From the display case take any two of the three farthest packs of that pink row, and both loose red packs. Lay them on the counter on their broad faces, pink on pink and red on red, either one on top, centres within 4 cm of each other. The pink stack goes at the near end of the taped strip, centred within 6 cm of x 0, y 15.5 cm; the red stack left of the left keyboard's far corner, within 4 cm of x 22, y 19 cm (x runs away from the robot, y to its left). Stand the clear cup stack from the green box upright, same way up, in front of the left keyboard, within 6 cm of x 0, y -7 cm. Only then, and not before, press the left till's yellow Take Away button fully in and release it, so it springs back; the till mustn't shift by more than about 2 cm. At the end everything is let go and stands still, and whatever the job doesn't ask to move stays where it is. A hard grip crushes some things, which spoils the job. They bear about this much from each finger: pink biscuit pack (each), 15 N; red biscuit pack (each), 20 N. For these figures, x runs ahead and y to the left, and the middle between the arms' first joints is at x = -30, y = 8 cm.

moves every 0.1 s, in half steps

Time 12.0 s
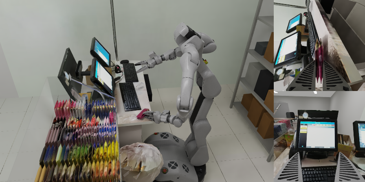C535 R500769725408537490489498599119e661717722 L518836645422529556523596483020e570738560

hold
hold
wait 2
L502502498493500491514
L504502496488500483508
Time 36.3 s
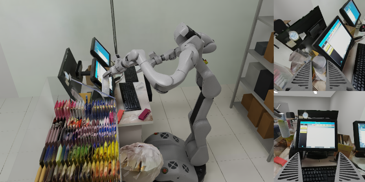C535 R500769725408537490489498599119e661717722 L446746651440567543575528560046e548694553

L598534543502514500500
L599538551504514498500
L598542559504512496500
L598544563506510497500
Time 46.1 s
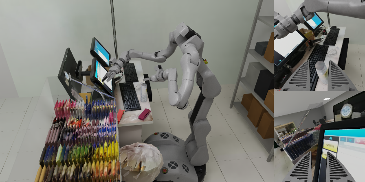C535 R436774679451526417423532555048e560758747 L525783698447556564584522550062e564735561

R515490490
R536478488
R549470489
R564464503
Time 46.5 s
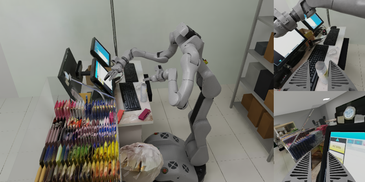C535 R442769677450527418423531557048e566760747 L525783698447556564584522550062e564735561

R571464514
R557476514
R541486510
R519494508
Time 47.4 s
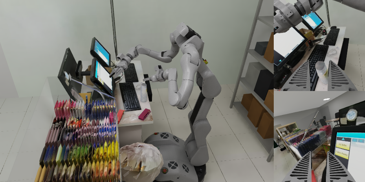C535 R452764679450527418424531556048e574761750 L525783698447556564584522550062e564735561

hold
hold
hold
hold
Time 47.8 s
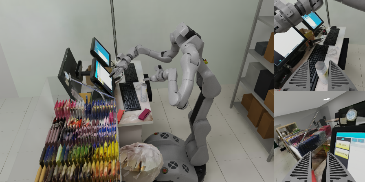C535 R452764679450527418424532557048e574761750 L525783698447556564584522550062e564735561

hold
hold
hold
hold
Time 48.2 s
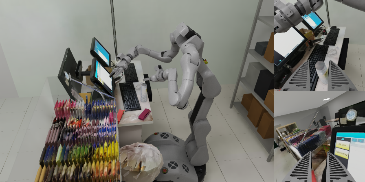C535 R452764679450527418424532557048e574761750 L525783698447556564584522550062e564735561

hold
hold
hold
hold
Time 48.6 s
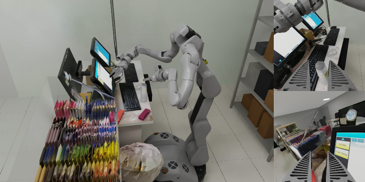C535 R452764679450527418424532557048e574761750 L525783698447556564584522550062e564735561

done
